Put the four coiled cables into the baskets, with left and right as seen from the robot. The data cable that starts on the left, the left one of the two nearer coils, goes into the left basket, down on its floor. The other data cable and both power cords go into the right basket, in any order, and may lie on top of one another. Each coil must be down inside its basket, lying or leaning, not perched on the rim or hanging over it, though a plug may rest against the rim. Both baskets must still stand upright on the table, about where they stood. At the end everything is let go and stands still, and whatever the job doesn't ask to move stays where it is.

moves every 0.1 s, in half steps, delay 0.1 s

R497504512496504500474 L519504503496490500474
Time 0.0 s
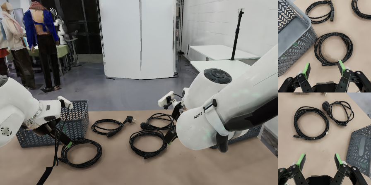C522 R530613403482586548577482562080e579504282 L420616403517587547584513447080e377506280

R491510526491506500474 L535508505490482498474
R485516546485510500475 L554512509487474499475
R481518556483512501484 L556512513486470497485
R481518561483514501493 L559512511485468500494
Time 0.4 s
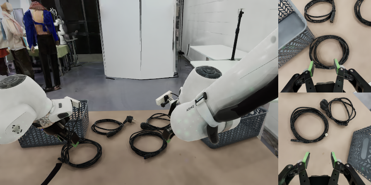C522 R528616409484589542580487558057e576505289 L428618404512590542591507459056e381506284

R480518559483514501500 L561512510484468498500
R481520556482512499500 L559512511485468500500
R483516551482512499500 L553512512487472499500
R487508536489508500500 L534508509491482500500
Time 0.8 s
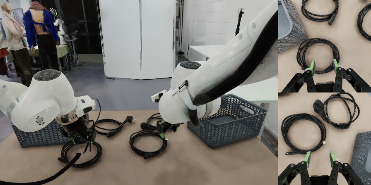C522 R525621420487594531586495551054e572507304 L441621405504594534598503480053e386507292

R491506526491506500500 L527504508493486499500
R493506518494506501500 L524504505495484498500
R492506521494504501500 L530506504494486501500
R494506520496504500500 L524506505496490500500
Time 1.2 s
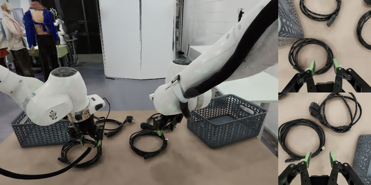C522 R523622427488596526588498547054e570510312 L448623406501596529600501493053e388509299

R497504512496504500500 L517504504496492500500
R497502512496502500500 L512502503497492499500
R496502511 L514502503496492500500
R497502512496502500500 L517502504496494500500
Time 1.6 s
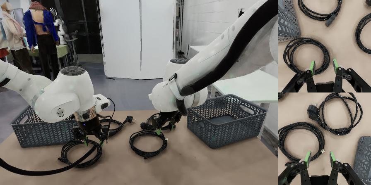C522 R522623428489597523589499546054e569511315 L450623407501597526600500498053e388509302

R497502512 L517502504496492500500
R497502508498502501500 L512502502498494501500
R497500503 L504500500
hold
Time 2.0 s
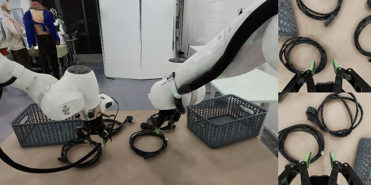C522 R522624430489597522589500545054e568512317 L453624407499597524600500502053e389510305

hold
hold
R498516505 L498516505
R496534511 L498534510
R493550514500498500500 L499550513
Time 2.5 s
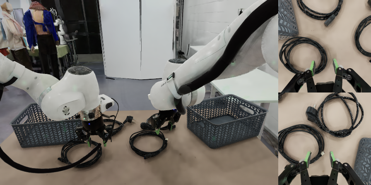C522 R521627431489597522590500545054e568513319 L452627407499597524600501502053e389511307

R492548517 L500550515
R494538516 L499540513
R495534513500498500500 L501534513
R497520508500498500460 L503520507502500499460
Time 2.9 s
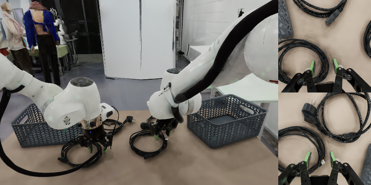C522 R520635433489597521589500545054e566516324 L452635410499597524600501502053e390513313

R500506504500498500460 L502508504502500499460
R501496502500500500460 L500498500500500500460
R502500499500500500460 L499498498500500500460
R502502499500500500466 L499500498500500500467
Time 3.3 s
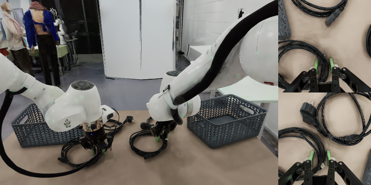C522 R520637434488597521589500546026e566517326 L452637410499597524600500502024e390514315

R502502499500500500475 L502500499500500500476
R502468499499500498479 L500478496500500500478
R504434498499500498479 L501454493500500500478
R521398504500504500480 L500424491500500500478
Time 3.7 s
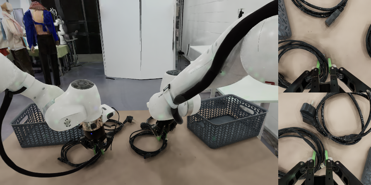C522 R520631434489597521589500546021e567516323 L452633410499597524600500502022e390513311

R538394507500508500490 L499412487
R565414513500518500490 L500412489
R574424516500524500490 L500412489
R584432518500526500490 L498414494
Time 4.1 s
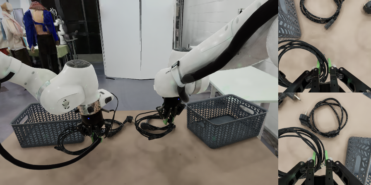C522 R529614436491597523593500537020e571511315 L452617408499597525600500502021e389509302

R589434518499526498490 L495414498
R589436518499526498490 L490416502498494501490
R589436518500526500490 L487420506498486501490
R569448514500520500490 L488438507500486500490
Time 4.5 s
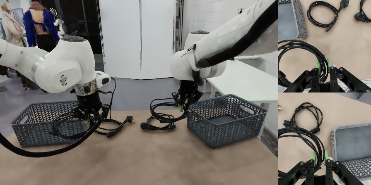C522 R548601440495597524598500519020e574509311 L451599408499597524600500506021e388508295

R552460510499516498490 L491456508500488500490
R520482506499508498490 L493482505500494500490
R506492504 L497494503
hold
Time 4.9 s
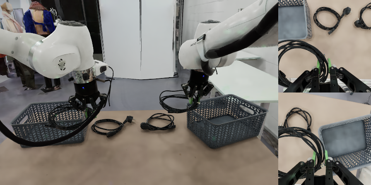C522 R557594441498597524600500509020e576508310 L450592409497597524599500512021e387507293

hold
hold
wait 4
R526498504 L478498520
R549498507 L457496541
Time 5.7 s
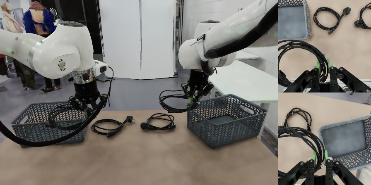C522 R558594442498597524600500509020e576508310 L449592410497597524599500512021e387507294

R540498507 L464498533
R531498506 L472498530499498498490
R535496506501496502490 L468496531
R549496507 L455494541
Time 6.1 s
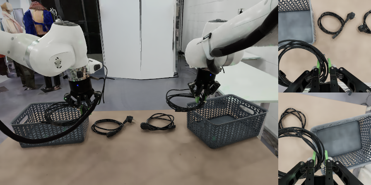C522 R567593443498597524599499510020e578509310 L440591418497597525599500513021e386508297

R552496508 L457500541
R543496509 L462498538
R543496508 L459494537
R547496508 L457496541
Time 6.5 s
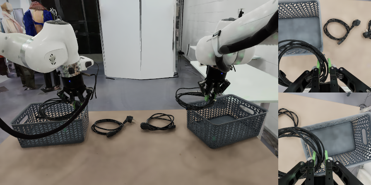C522 R577593445498597525599500510020e579509311 L432591426497597524599500514021e385509301

R547496508 L458496540498498501490
R544498507498498501490 L459496537
R547502508 L458496540
R545502509 L458496540
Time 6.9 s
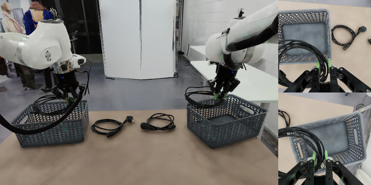C522 R587592446498597524599500511020e581509313 L423590434496597524599500515021e384510306

R545504509 L458496538
R544512507500496500490 L458502540
R541520508 L461506541499498498490
R541522508 L459504537
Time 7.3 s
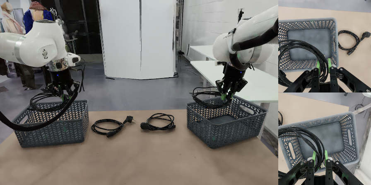C522 R596594448498597524599499512020e582510315 L414590442496597524599500515021e383512311

R536532508 L461518535
R527540506 L467530534
R524540505 L468530531
R517544504 L474542526
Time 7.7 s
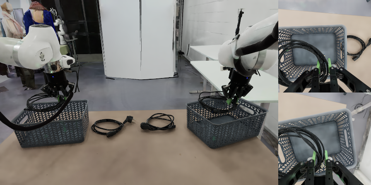C522 R605602449498597524599499513020e584512319 L404596451497597523599500516021e381515318

R508548503 L484550518
R507546501 L485550515
R505550502 L490556511
R500550500 L494558502
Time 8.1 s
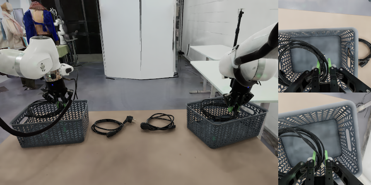C522 R607611450498597524599499513020e584514323 L401605454497597523599500516021e380518323

R497548499 L500556500
R498550501 L499560503
R498548501 L500558500
R498546501 L501554497
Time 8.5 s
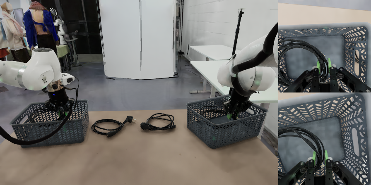C522 R607621449497597524599500513020e584516326 L401617454497597523599500515021e380520327

R501548502 L501558502
R498544501 L498560501
R497532499 L500548500
R498528501 L500536500
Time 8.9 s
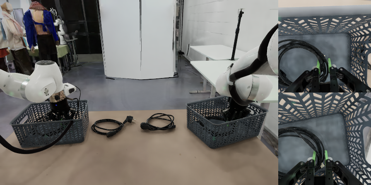C522 R607631449497597524599499513020e585518330 L401630454497597523599500515021e380522330

R498522501 L500524500
R499518498501500502534 L501518497501498502533
R500510500501500502534 L500512500501498502533
R497498499501498502534 L500502500500500500532
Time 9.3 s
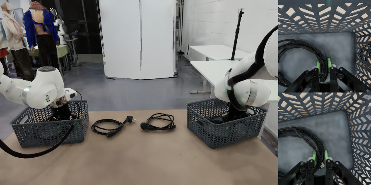C522 R607635450497597524599500513028e585519332 L401634454496597524599500516028e381524332

R499498498500498500526 L499502498500500500525
R497470497500500500517 L499474498500500500516
R497440497500500500510 L501448497500500500508
R474416500498502501500 L501414497
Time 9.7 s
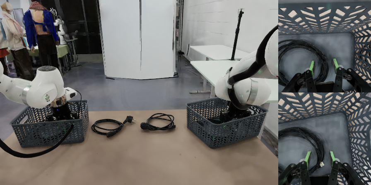C522 R606631450497597525599500513054e585519330 L401632455496597524599500516054e381523331

R456416504498506501500 L502406495
R432430510499506498500 L501406497497500499527
R428436510499506498500 L498408496497500499527
R425438509497508499500 L481412497499500498525
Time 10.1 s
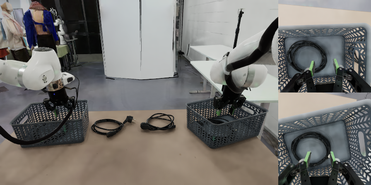C522 R596614451497597525600500510054e582514324 L401612455496597524599500516060e381519325

R426436510498508501500 L465418495500500500516
R426434510500508500500 L441430495498500501507
R426436510500508500500 L433438496
R426438510499508498500 L431444497
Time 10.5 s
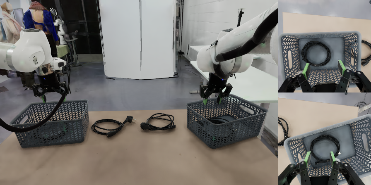C522 R580601454498597525600501504054e578513321 L392595454495597524599501516080e379516320

R427438512497508499500 L433446496
R443452509497506499500 L450456496
R460466509 L463468496
R485488506 L486488497
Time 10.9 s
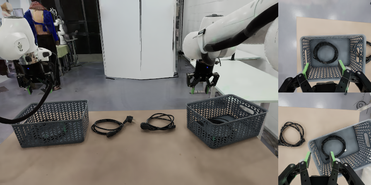C522 R566589456500597524600500499054e575513321 L379585454495597524599501516080e377515318

R496498502 L497498497
R502502499
hold
hold
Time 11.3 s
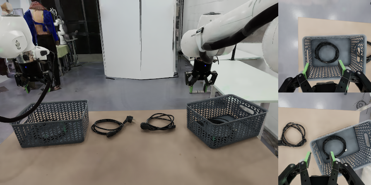C522 R565588456500597524600500499054e574514323 L378584454496597523599500516080e376515318

hold
R487508506500502500500e496504506
R454526520500506500500e484514524
R407552538499512498500e467532549
R366576547498514496500e452550569
R343590546501516497500e441564574
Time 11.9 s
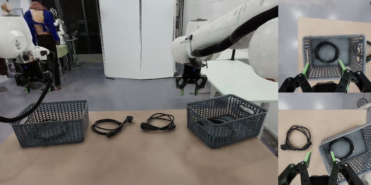C522 R551595461502597523600500493054e570518328 L378584454496597523599500516080e376515318

R335596537502518499500e435570567
R338598523502518499500e433574557
R354592509500516500500e437572547
R388572503503512501500e453558531
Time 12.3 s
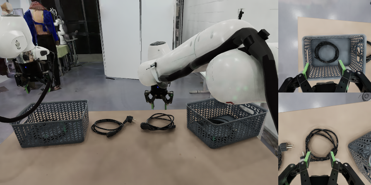C522 R517616466505597523598499481054e558532341 L378584454496597523599500516080e376515318

R436542499503508501500e472534516
R481512502e492512506
R501496502
R505496502
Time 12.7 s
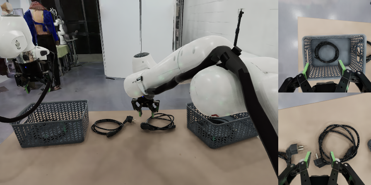C522 R504624466506597524597500476054e551539344 L378584454496597523599500516080e377515318

hold
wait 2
R499518503498496501500
R499536507
R499550513500496500500
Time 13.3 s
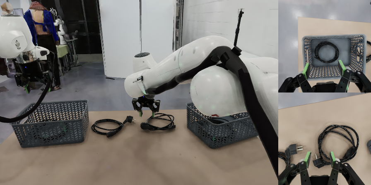C522 R505626466506597523597500478054e552539345 L378584454496597523599500516080e377515318

R499548518502494499500
R497538514500494500500
R499534513501496502500
R500520509501498502460
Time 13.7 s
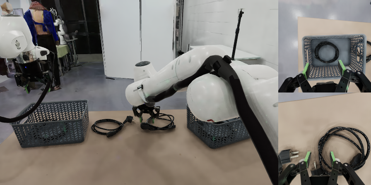C522 R505635468505597523598499481054e551544348 L378584454496597523599500516080e377515318

R498508505500498500460
R497498499500500500460
R500500500500500500460
R500502500500500500466
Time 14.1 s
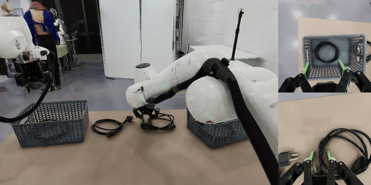C522 R504637469505597524598500482030e551545349 L378584454496597523599500516080e377515318

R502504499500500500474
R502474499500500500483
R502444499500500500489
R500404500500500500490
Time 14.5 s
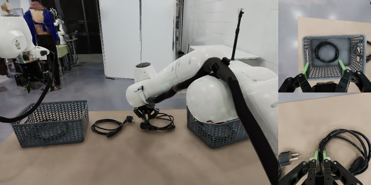C522 R505634469505597524598500482010e551544348 L378584454496597523599500516080e377515318

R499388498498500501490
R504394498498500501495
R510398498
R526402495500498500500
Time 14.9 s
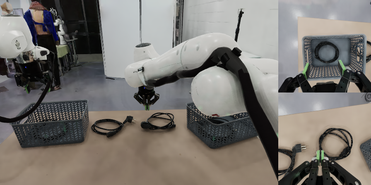C522 R506613469505597524598500482000e553539345 L378584454496597523599500516080e377515318

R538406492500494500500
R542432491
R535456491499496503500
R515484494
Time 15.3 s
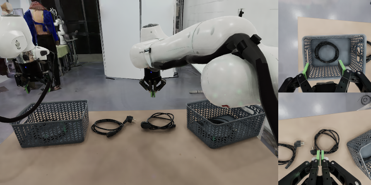C522 R514596468504597524599499484000e557533342 L378584454496597523599500516080e377515318

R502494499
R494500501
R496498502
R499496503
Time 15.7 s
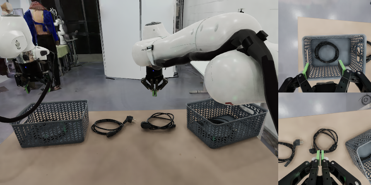C522 R515595467504597523599500485000e558532341 L378584454496597523599500516080e377515318

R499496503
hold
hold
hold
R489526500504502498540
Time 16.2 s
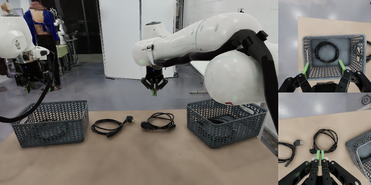C522 R515594468503597523599500485000e558532341 L378584454496597523599500516080e377515318

R480552500506502498540
R475574498508502499540
R480570498508504499540
R487556499506504499535
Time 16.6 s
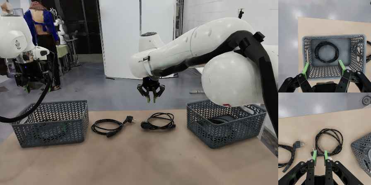C522 R510605467504596527599500484023e556532340 L378584454496597523599500516080e377515318

R484550498506504498527
R486544502506502498519
R489540500506502498510
R491530500
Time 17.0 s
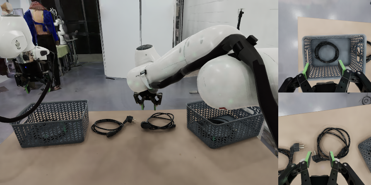C522 R506617467506595531598500481054e554534341 L378584454496597523599500516080e377515318

R496522500
R498512501
R498512501504502498500
R496512502
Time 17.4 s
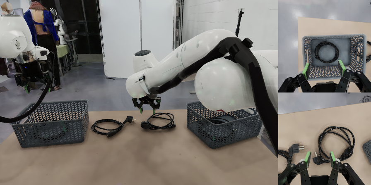C522 R506620467506595531598500481054e553534341 L378584454496597523599500516080e377515318

R496516500
R498514501
R499512503
R496514502502502499500
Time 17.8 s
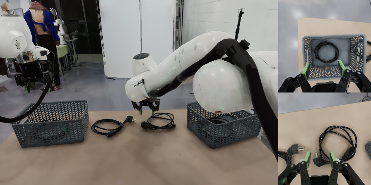C522 R505623467507594532598500480054e552535341 L378584454496597523599500516080e377515318

R498510501
hold
hold
hold
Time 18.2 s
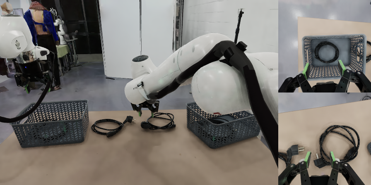C522 R504624467507594533598500480054e551536342 L378584454496597523599500516080e377515318

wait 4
R501516506500498500500
R503534512500496500500
R501530513
R501524513
R500518509500498500500
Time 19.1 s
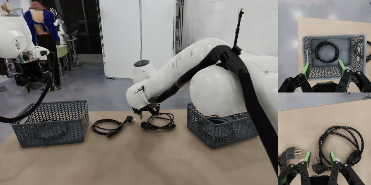C522 R505629469507594533598500481054e551539344 L378584454496597523599500516080e377515318

R500526509
R500524511501496502500
R500512509
R501510506
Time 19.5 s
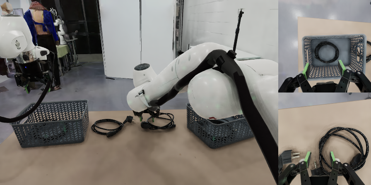C522 R505633470506594534599500483054e551541345 L378584454496597523599500516080e377515318

R500516504
R499518507
R499514507500498500500
R498508505
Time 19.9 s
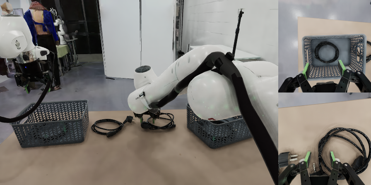C522 R505637471506594534599500484054e551542346 L378584454496597523599500516080e377515318

R497504503500498500460
R499502503500500500460
R499502503500500500460
R498502501500500500460
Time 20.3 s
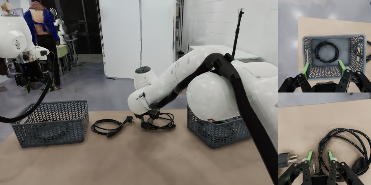C522 R505637471506594534599500484034e551542346 L378584454496597523599500516080e377515318

R498502501498500501466
R500504500498500501475
R502504499498500501484
R502504499500500500489
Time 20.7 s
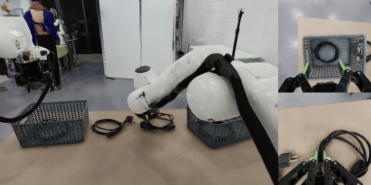C522 R505636471506594534599500484011e551542347 L378584454496597523599500516080e377515318

R500504500500500500490
R500504500500500500490
R500504500
R500504500
R500504500
R500504500
R499504498
R499504498
R499504498
R499504498
R499504498
R500504500
R499504498
R499504498
R499474498
R499442498
R499402498
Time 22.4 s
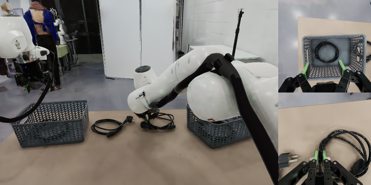C522 R505633471506594534599500484010e551541346 L378584454496597523599500516080e377515318

R499384498
R506388498
R510394498
R525398493500496500491
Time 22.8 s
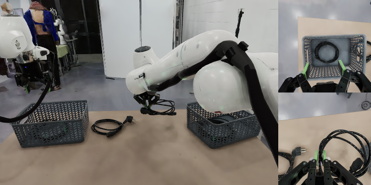C522 R507610471506594534599499484010e554534341 L378584454496597523599500516080e377515318

R538402488
R543428488499496503491
R536452489499494503491
R515480494
